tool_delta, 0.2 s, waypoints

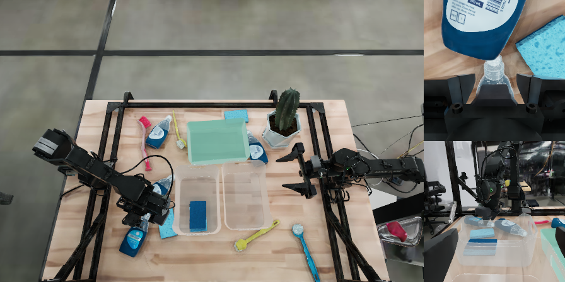R 229 833 273, -99 -3 -11, -11 4 99, 80. L -254 1011 162, -10 96 -26, 93 0 -38, 57. Camera 1043, 0 91 42, 100 0 0

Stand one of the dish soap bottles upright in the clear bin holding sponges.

R500500500 L502501505500500500499
